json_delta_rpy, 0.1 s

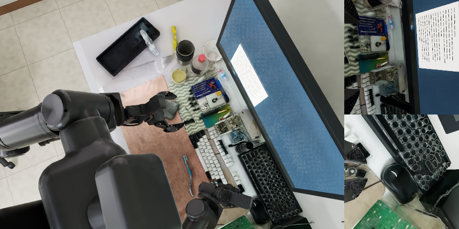R 362 -203 38, 47 -39 -79, -64 -77 0, 24. L 270 222 211, 80 -13 -58, -15 -99 2, 105. Camera 144 23 1199, 8 20 -98, 92 -40 0

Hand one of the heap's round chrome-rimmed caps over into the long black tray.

{"right": {"position": {"x": -0.2, "y": -0.1, "z": -2.7}, "grip": 0.24}}
